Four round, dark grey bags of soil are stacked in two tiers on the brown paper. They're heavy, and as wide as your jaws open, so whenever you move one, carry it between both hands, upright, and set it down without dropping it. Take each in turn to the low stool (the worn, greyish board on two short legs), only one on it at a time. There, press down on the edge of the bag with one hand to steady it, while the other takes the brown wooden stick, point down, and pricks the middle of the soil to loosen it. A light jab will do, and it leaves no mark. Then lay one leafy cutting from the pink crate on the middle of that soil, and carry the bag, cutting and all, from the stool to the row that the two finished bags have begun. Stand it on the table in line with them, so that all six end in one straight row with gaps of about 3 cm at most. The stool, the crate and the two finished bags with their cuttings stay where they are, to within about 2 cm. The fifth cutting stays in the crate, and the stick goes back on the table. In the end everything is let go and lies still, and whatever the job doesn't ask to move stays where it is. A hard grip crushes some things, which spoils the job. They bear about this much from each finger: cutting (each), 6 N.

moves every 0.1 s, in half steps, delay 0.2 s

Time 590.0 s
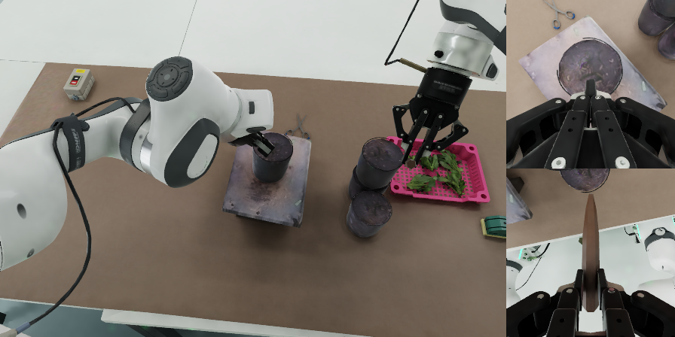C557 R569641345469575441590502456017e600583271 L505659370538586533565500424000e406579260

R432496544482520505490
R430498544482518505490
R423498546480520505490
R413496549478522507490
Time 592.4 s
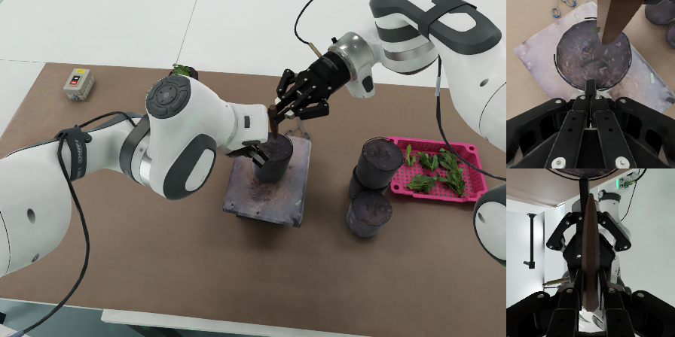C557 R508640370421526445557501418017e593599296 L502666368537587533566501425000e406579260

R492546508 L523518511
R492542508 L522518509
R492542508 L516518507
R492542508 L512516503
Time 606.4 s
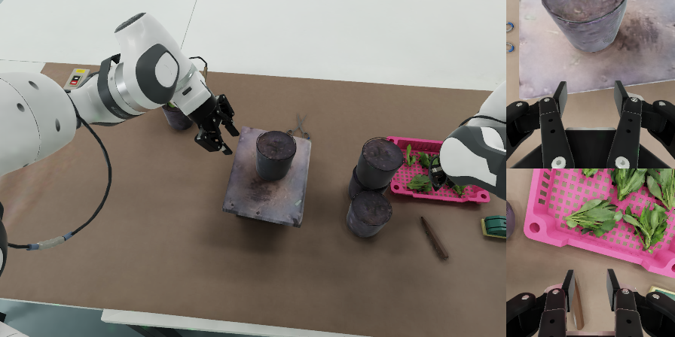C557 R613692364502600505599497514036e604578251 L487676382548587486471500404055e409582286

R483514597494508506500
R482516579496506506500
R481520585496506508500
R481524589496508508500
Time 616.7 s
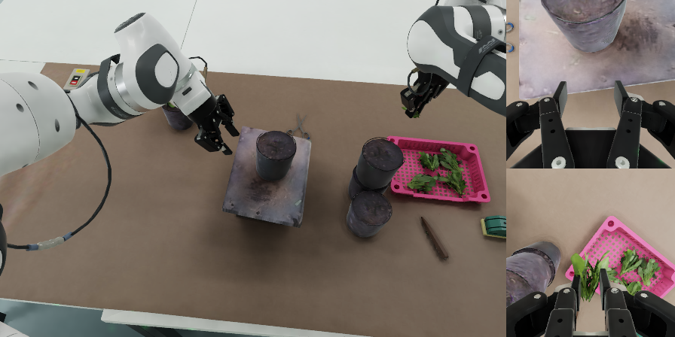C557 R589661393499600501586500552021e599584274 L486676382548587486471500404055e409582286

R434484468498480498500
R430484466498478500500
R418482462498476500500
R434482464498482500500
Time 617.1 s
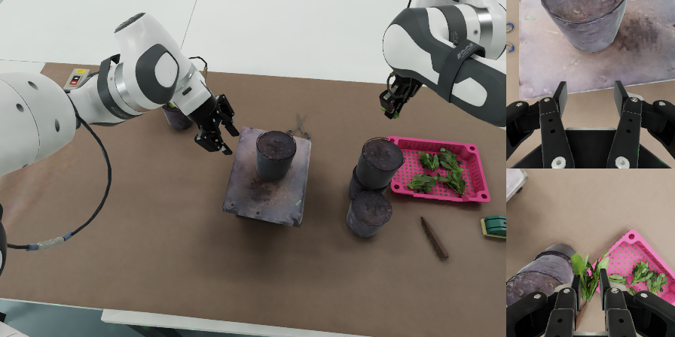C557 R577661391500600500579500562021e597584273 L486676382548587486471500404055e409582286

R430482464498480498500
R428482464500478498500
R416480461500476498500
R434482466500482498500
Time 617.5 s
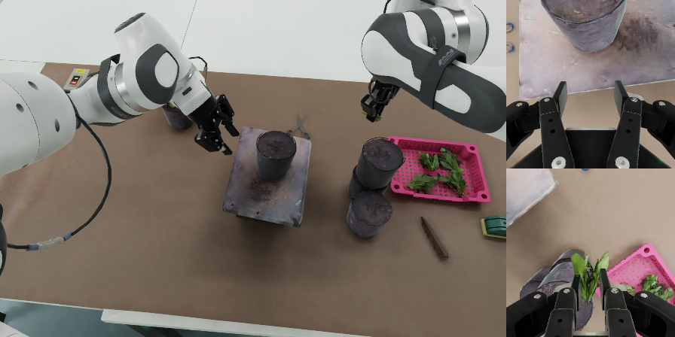C557 R567660389499600500573500569021e595584272 L486676382548587486471500404055e409582286

R432482466498480498500
R430482466498478498500
R420484466498476498500
R435486473498482498500
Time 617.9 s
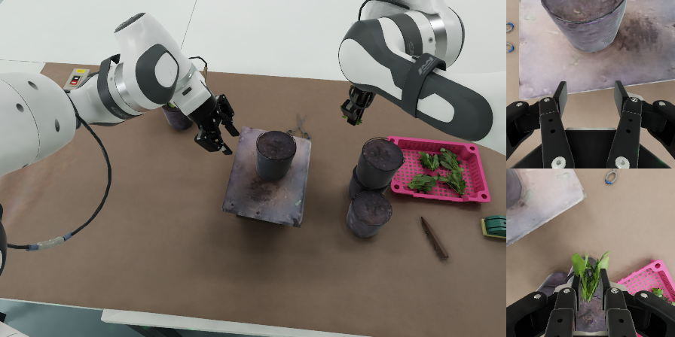C557 R554659386499600500564500577021e593584272 L486676382548587486471500404055e409582286

R431488474498480498500
R427490476498478498500
R415490475498476498500
R431492480498482498500
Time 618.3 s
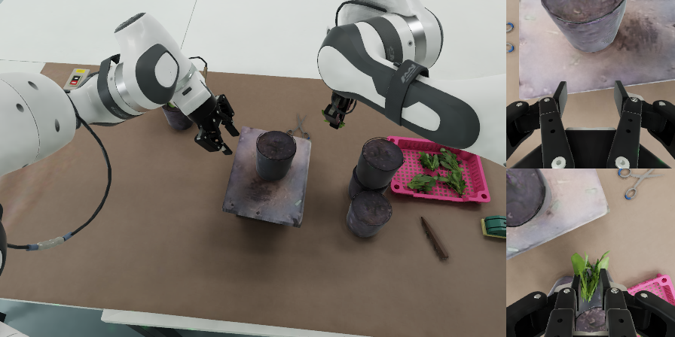C557 R545658383499600501557500582021e591584272 L486676382548587486471500404055e409582286

R429492480498480498500
R425492478498478498500
R413490475498476498500
R431490478498482498500
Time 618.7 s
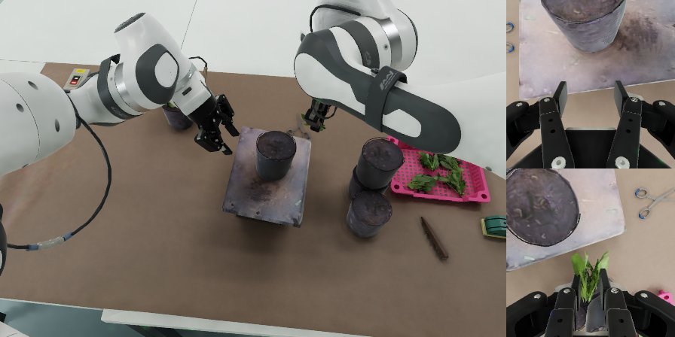C557 R533658381499600501548500588021e588585273 L486676382548587486471500404055e409582286

R429498478498480498500
R431502480498480498500
R431506480498480498500
R445518483498484496500
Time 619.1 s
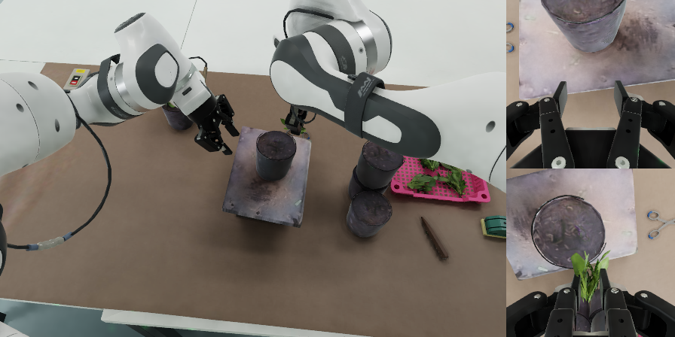C557 R521658378499600501537500593021e585587276 L486676382548587486471500404055e409582286

R461524486498488496500
R475528489498492498500
R480524491
R486520493
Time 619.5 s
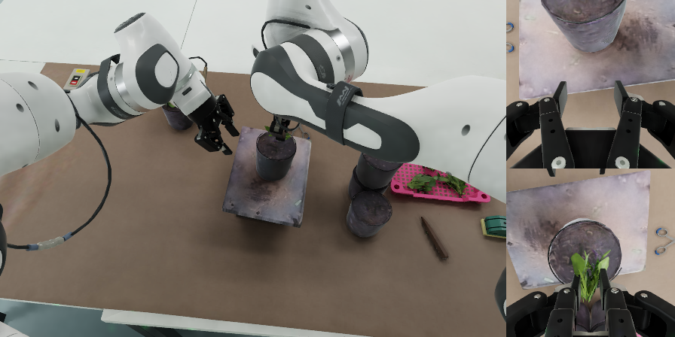C557 R514662376500600499531501595021e583588278 L486676382548587486471500404055e409582286

R488516491
R491516489
R493518488
R495518488
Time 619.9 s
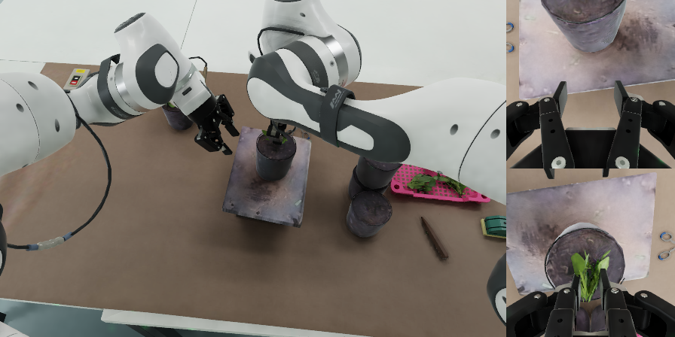C557 R513665377499600499530501595021e582589279 L486676382548587486471500404055e409582286

R495516486
R497510486
R497504486
R497502486
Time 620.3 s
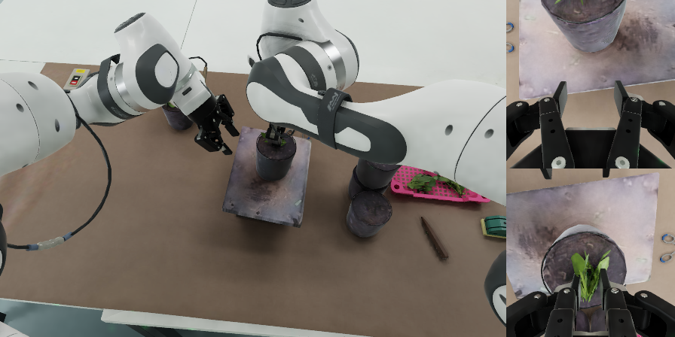C557 R513667377499600499530501595021e582590280 L486676382548587486471500404055e409582286

R497500486
R499500486
R501498488
R505498490
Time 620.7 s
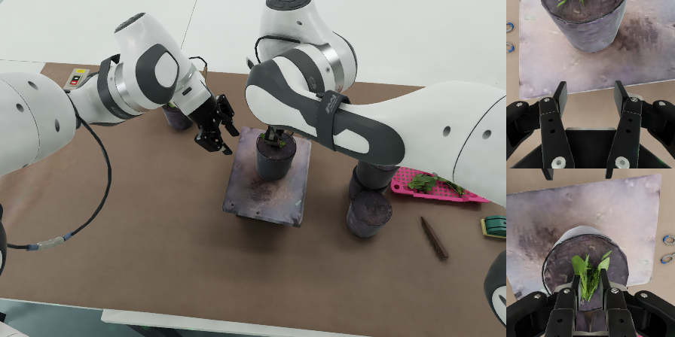C557 R512668377499600499529501596021e582590280 L486676382548587486471500404055e409582286

R506498492
R506500494
R504500498
hold
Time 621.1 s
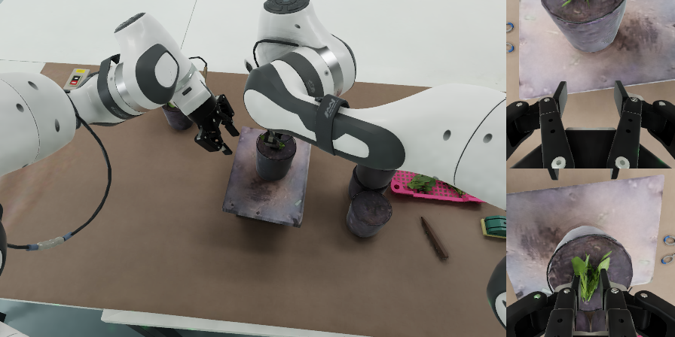C557 R512668376500600500529500596021e582589279 L486676382548587486471500404055e409582286

hold
hold
hold
hold
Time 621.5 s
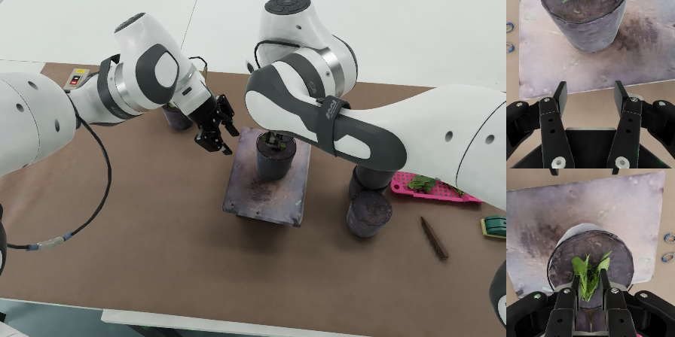C557 R513668375500600500529500596021e582589278 L486676382548587486471500404055e409582286

R496498500500500500535
R496498500500500500535
R496498500500500500533
R498498500500500500519
R498498500500500500505
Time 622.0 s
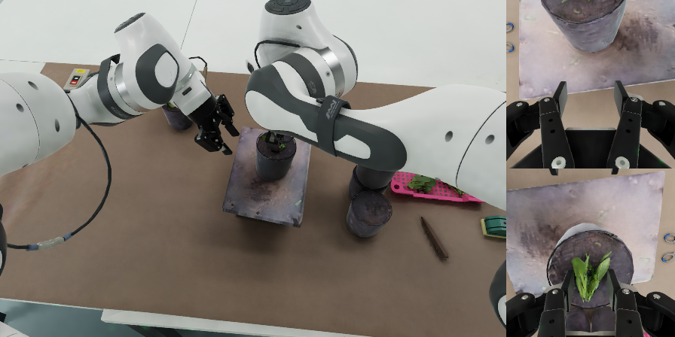C557 R513668375500600500529500596051e582589278 L486676382548587486471500404055e409582286

hold
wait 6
R502478500500500504500 L502502498
R504458500502500508500 L506504498
R516458493505500522500 L512506497
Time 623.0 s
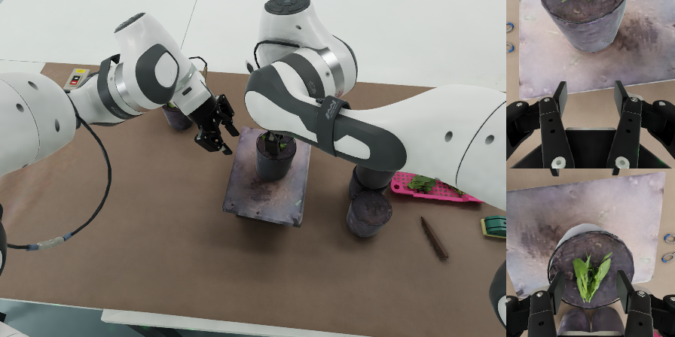C557 R512667375500600500529500596056e582588277 L487676382548587486471500404055e409582286

R531468488508500536500 L516508497
R547486482512498545500 L520512497
R563500475515498549500 L524516497
R568508468517498549500 L526518497
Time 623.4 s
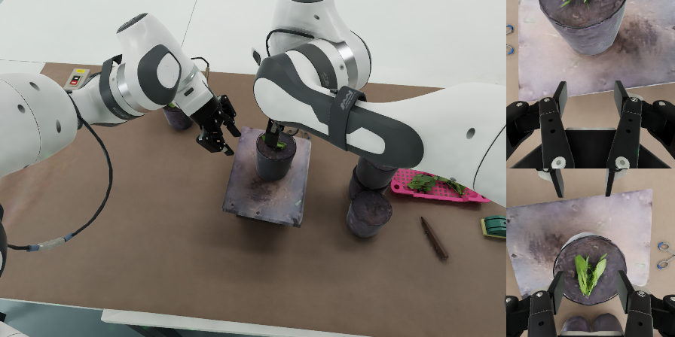C557 R511661376488599503530501595056e585586274 L488676381548587486470500404055e409582286

R568508464517500549500 L528520496
R566508461518500547500 L528520496
R562506463520500547500 L528518496
R556514469520500543500 L526516497
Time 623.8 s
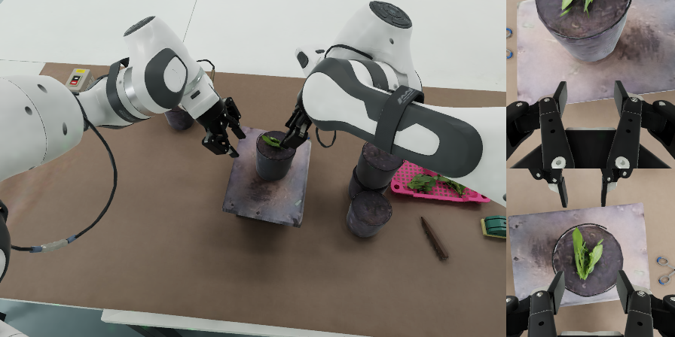C557 R519661374457590511529503596056e593580260 L491677380547587486470501404055e410583286

R552520473518500541500 L524516497
R533544480513500527500 L522514499
R517560487509500515500 L522514499
R502552492506500506500 L520512499
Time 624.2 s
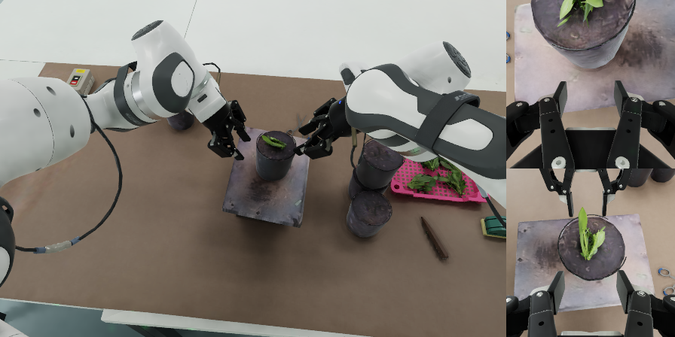C557 R525663372438577517529502596056e596578252 L494679380547587486470501405055e411583287

R492550496 L518510499
R488548501 L518510499
R488550505 L518510501
R490546507 L516510501
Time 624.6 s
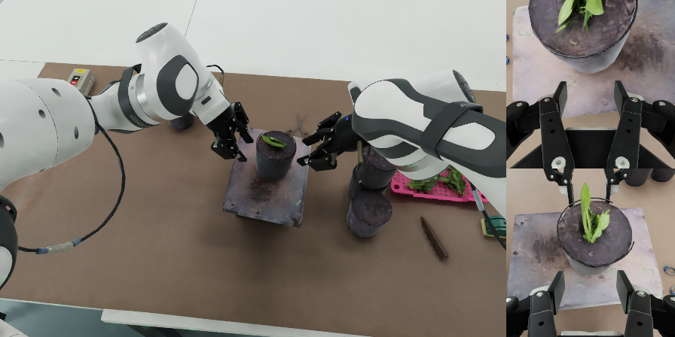C557 R525670370436575519530501595056e596578252 L495680379547587486470501405055e412583287

R492542508 L516508501
R492534508 L514508501
R492530506 L514508501
R492528506 L514508503
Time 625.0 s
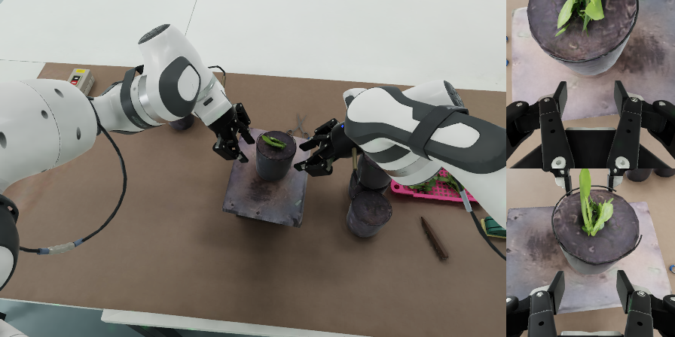C557 R525675370436575519530502595056e596579255 L496680379547587486470501405055e412583288

R492528506 L514508503
R492528504 L514508503
R492524504 L514506503
R494518504 L512506503
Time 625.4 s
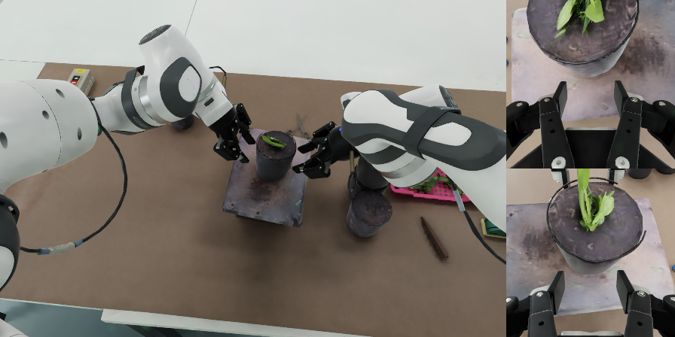C557 R524678371436575519530502595056e595579257 L496680379547587486470501405055e412583288

R496514504 L512504503
R496510504 L508502502
R496510504 L504500504
R496510502 L502498504
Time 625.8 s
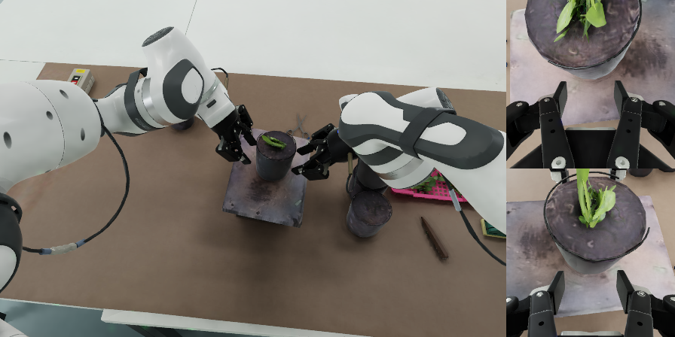C557 R524679371436575519530501595056e595579258 L498681378547587486471500404055e413584288

R498508502 L500496504
R500504500 L500496504
hold
hold
